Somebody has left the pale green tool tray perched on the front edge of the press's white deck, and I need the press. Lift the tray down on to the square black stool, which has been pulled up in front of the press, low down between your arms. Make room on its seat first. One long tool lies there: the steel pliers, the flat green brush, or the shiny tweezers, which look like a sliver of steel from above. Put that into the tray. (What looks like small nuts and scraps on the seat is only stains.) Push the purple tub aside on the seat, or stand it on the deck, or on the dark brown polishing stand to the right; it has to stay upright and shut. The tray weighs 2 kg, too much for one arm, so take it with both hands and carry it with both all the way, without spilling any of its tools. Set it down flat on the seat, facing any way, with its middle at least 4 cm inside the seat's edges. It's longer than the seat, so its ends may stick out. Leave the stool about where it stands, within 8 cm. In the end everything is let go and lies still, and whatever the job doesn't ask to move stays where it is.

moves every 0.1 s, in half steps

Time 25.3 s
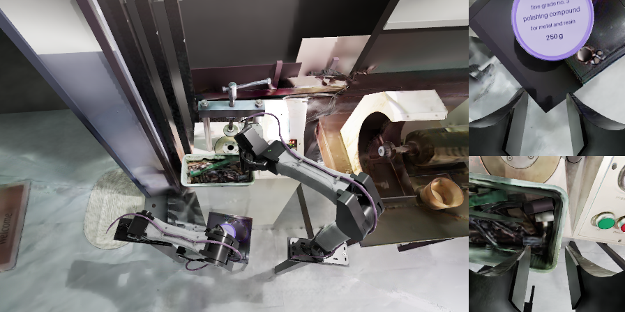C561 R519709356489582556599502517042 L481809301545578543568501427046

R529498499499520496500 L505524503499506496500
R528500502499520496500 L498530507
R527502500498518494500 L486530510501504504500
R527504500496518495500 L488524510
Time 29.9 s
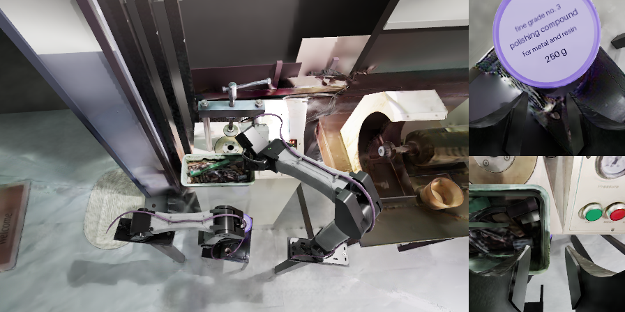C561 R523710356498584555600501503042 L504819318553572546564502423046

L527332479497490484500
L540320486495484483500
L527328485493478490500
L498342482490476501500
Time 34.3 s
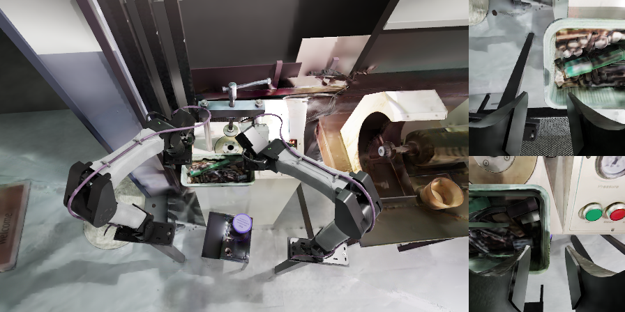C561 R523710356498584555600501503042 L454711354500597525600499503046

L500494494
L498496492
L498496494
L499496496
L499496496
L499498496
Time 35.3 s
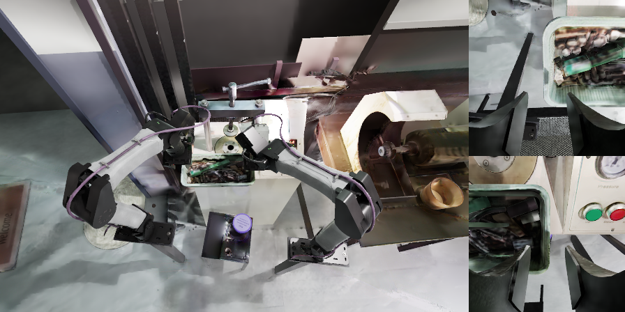C561 R523710356498584555600501503042 L454711354501597526600499503046

hold
hold
R499522503 L500522500
R499538503 L501538502
R499552503 L501550502
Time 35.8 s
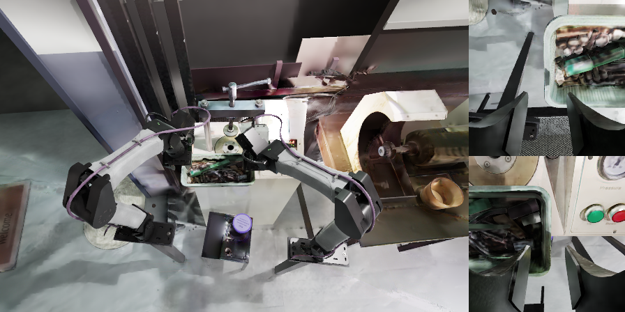C561 R523712357497583556600501503042 L453712353500597525600499503046

R498556501 L501554502
R497542503 L504540507
R495540504 L507538510
R497538503 L505538509
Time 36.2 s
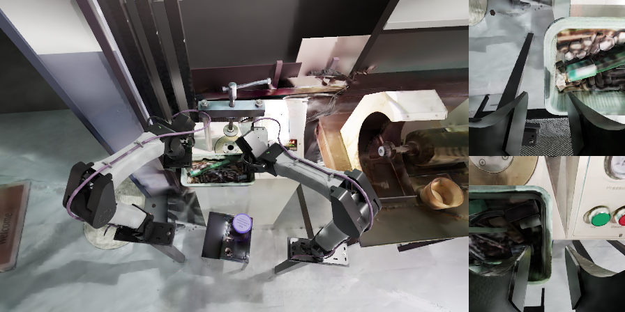C561 R522716357497583556600502503042 L454716353501597526600499503046

R499542503 L504544505
R500542500 L504546505
R500542500 L504544505
R500540500 L504544505
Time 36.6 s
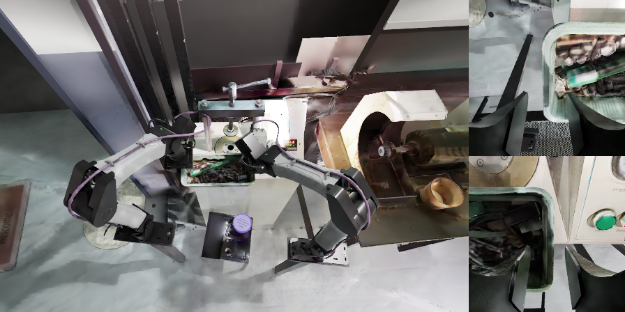C561 R522719358497583556600502503042 L454719354501597526600498503046

R502538499 L503542503
R501532497 L503538503
R503528497 L503532501
R503526497 L502528499
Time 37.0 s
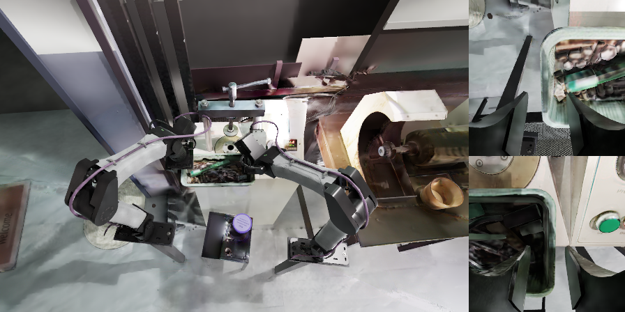C561 R521720358496582557600502503042 L454720354501596526600498503046

R505526494494498495500 L499528498
R505526494494498495500 L499528498
R505526494494498495500 L499528498
R505522494495498497500 L499522498
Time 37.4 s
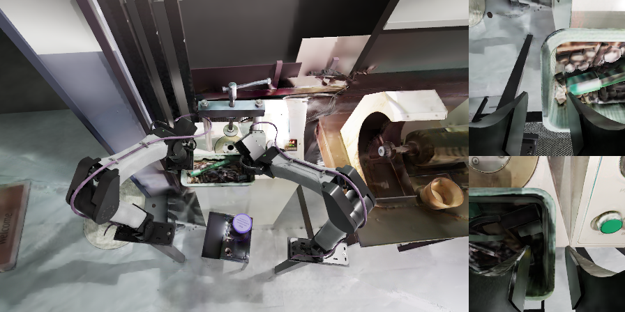C561 R522722358497583556600501503042 L454722354500597525600499503046

R503512497 L500512500
L503504501
hold
hold
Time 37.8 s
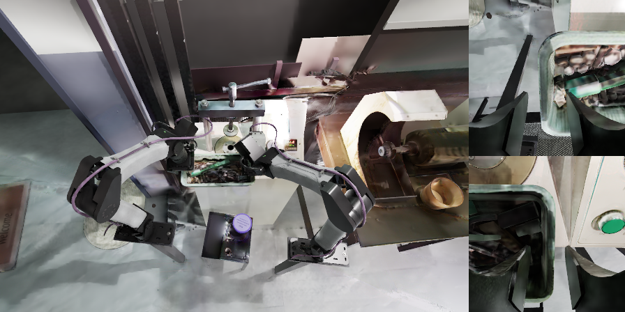C561 R522723357497584555600501503042 L454723354501597525600499502046

hold
hold
hold
R502500499500502500460 L497502499498498501460
R500500500500502500460 L497500499498498501460
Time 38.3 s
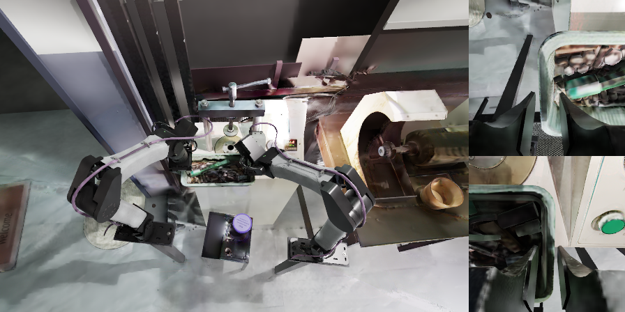C561 R522723358497584555600501503017 L454723354500597525600499503020

R500500500500502500477 L498500501498498501472
R497500499500500500489 L502500499499498498489
R497500499500500500489 L502500499499500498489
R497500499500500500489 L500500500499500498489
R497482499 L500482500
R497466499 L502466499
R499448498 L502448499
R500430500 L503430501
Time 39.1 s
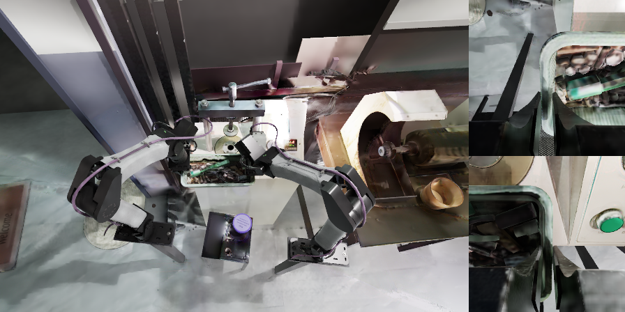C561 R522723357497585553600501503012 L454723353500597523600500503012

R501432502 L501432504
R501434510508500500490 L504438513508500498490
R503438518514500498490 L507444523511502496490
R505438522516502497490 L508446527513502496490
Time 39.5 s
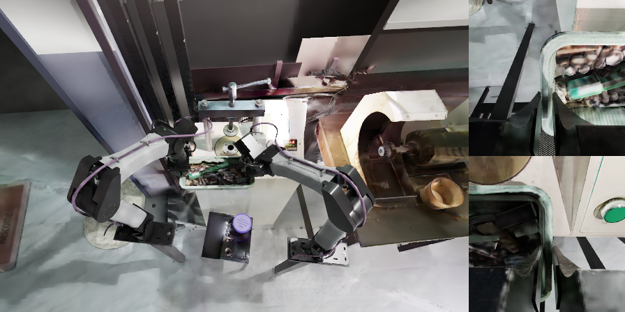C561 R522723354496588548600503503012 L453722350499598518600501504012

R506438525518502497490 L507446529515500495490
R506436525518502497490 L507448529515500495490
R506442525518502497490 L509452529515502495490
R506450525518502497490 L509460529515502495490
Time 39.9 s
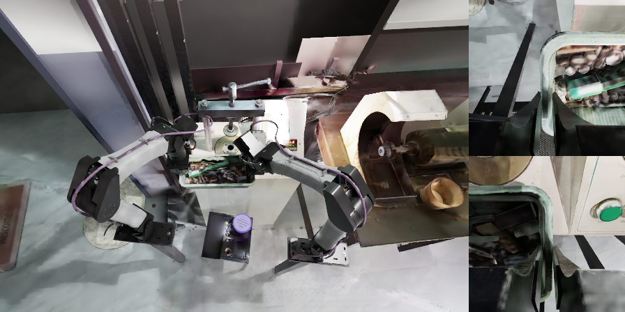C561 R522720355498587549600501502012 L454718352499598519600501503012

R505460522516500499490 L507470523513500496490
R503470516513500500490 L505480515511500495490
R499482511509498501490 L502490508507500496490
R496492508
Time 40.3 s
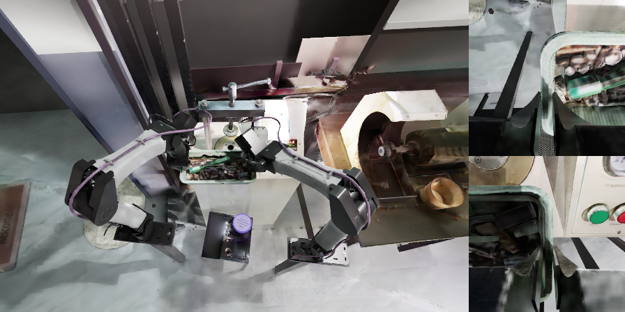C561 R523716357499585553600501502012 L455715354501597524600498503012

R495496506
R495498506 L498506501
R495498506 L498504501
R495498506 L498504501
R495498506 L498504501
R497498505 L500504500
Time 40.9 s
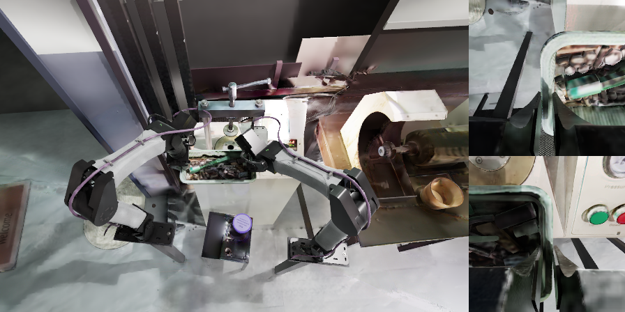C561 R523715357498584554600500502012 L455714354501597524600498503012

R497498503 L500504500
L500504500
L499504498
R500496481 L504500478
R504492459 L505496456
R510496430498502501490 L510498430
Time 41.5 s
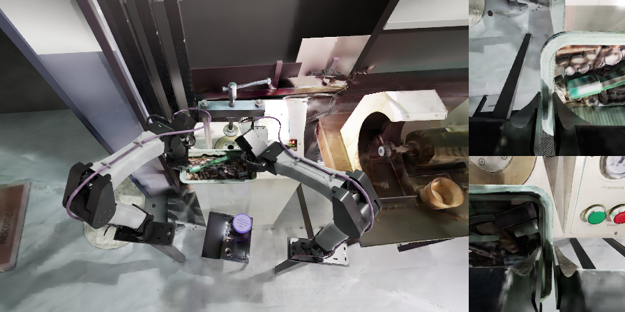C561 R523713356498583556600500503012 L455713353502596527600497503012

R515506405496504501490 L514506410495502504490
R516518397490506503490 L514514404491502505490
R516534395489508504490 L515528405489502505490
R515542399489510504490 L515536412489504505490
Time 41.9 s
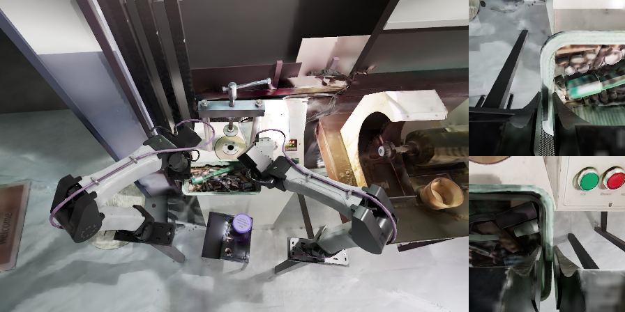C561 R527713343499582557600499503012 L459713340504596528600496501012

R515548401490512503490 L514542416492504507490
R511542421490510503490 L509534434492504507490
R513550427490512503490 L509542443494504506490
R514558429492512502490 L513550446495504506490
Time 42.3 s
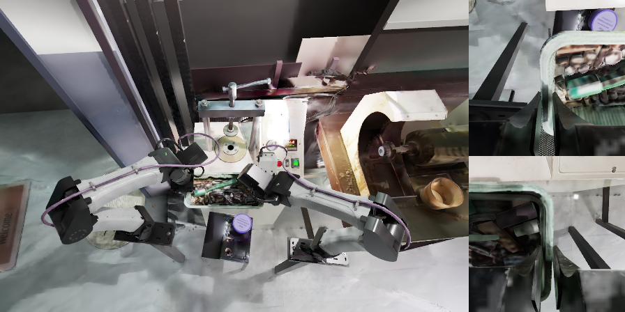C561 R529717331500583556600499501012 L461718331503597526600497499012

R517568419492514502490 L517562440495506506490
R513560433492514502490 L512552452495506506490
R513564440495514504490 L511556461497506505490
R516570443494516502490 L515564468499506504490
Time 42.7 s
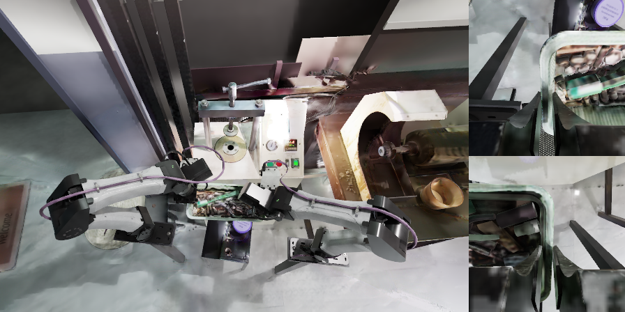C561 R531724322501583556600500498012 L463725324504597524600497495012

R520584437494518502490 L520578462499508504490
R519572446494516500490 L518568469497506503490
R516578451494518500490 L515572474499506504490
R512586452494518500490 L514578477499506504490
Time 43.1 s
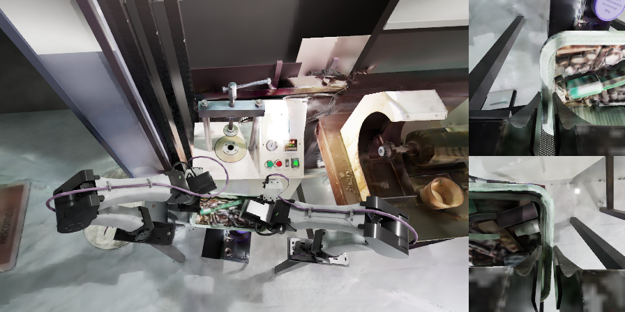C561 R534733315503583556600500495012 L466733319505597524600497491012

R513600448494520500490 L513592473499508504490
R514586456494518500490 L512576477501506504490
R515586460494518500490 L513576481503506501490
R517592461496518499490 L514580483503506501490
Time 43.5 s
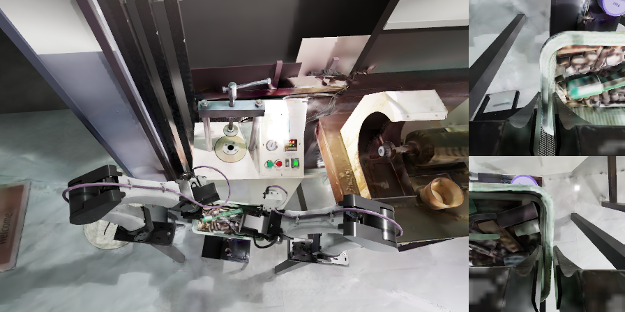C561 R535743309505583555600500491012 L467744316503597522599499489012

R516604457496520499490 L516594483503508501490
R515588462496518501490 L514578485502508499490
R519588467496518501490 L515576487503508497490
R521592466496518499490 L515580489505508494490
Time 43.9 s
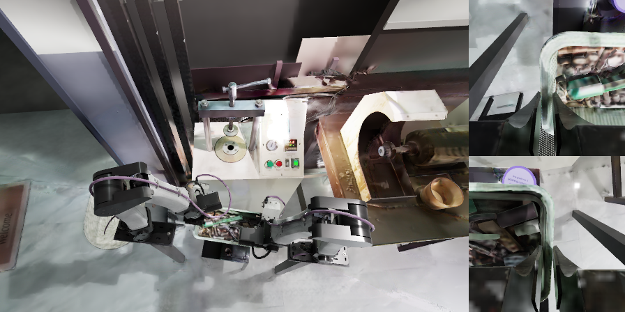C561 R534755305507584554599500488012 L467756313501598522599502486013

R520606464497518499490 L517594486505508494490
R522588470497516499490 L517576488504506492490
R523586472497516499490 L517574488503506491490
R525588473497514499490 L517578488503506491490
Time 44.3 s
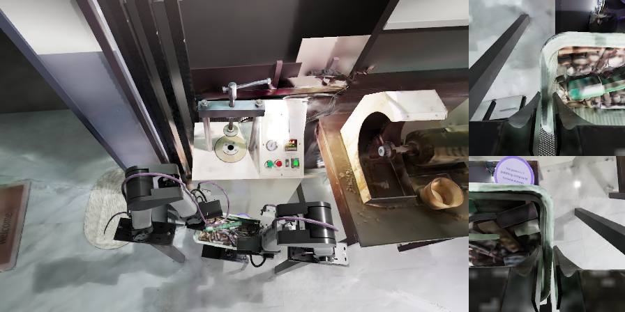C561 R534767301508583554599500485012 L466768312500598522598504483013

R525602471497516499490 L517592486503506491490
R522582476497514497490 L513574488503504491490
R520582477495514497490 L509572489501504491490
R521586479497514497490 L509576489501504491490
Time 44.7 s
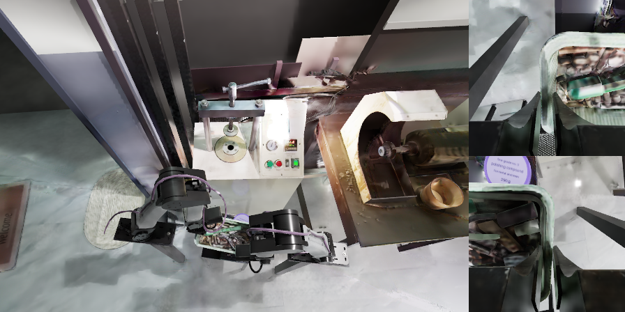C561 R533779299509583555599500484012 L466779310500597522598504481013

R520600477497514497490 L509590487501504491490
R525582478495514497490 L511572488501504489490
R528578481497512497490 L513570488502502487490
R529582485496512495490 L513574488502502487490
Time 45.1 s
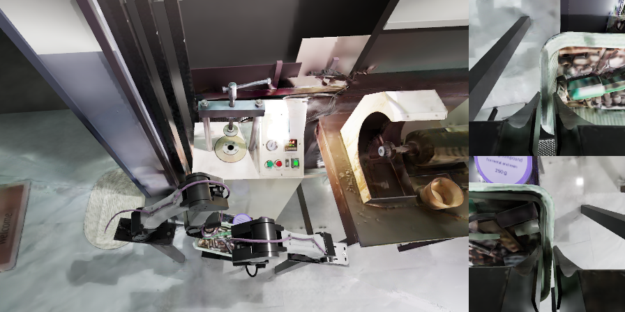C561 R531791297509584554598501483012 L463791309499598522598506480013

R526598483496512495490 L512590486502502487490
R527580485497512497490 L513570488502500487490
R529572487499510496490 L513560488502500487490
R532564490499510496490 L514554490502500485490
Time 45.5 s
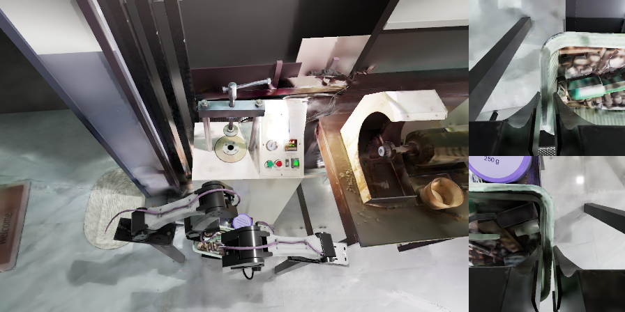C561 R529803295509584554598501482012 L461803308498598522598507479013

R533566492499510496490 L516556491502500485490
R534560494499510496490 L516550491502500485490
R536550493499510496490 L516538491502500485490
R536542493499510496490 L516532491502500485490
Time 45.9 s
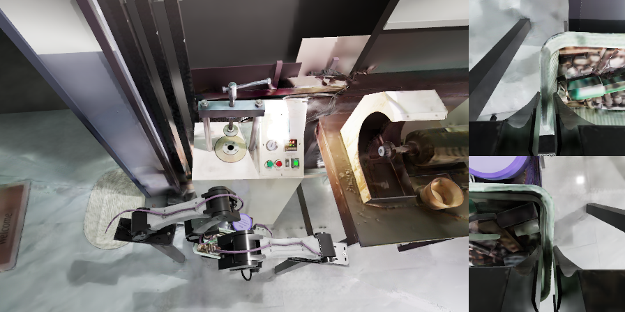C561 R528810295509584554598500482012 L461810307498598522598507479013

R537538493499510496490 L517528493502500485490
R538534494499510496490 L519524492502500485490
R540532494499510496490 L519522492502500485490
R538532494499510496490 L519522492502498485490
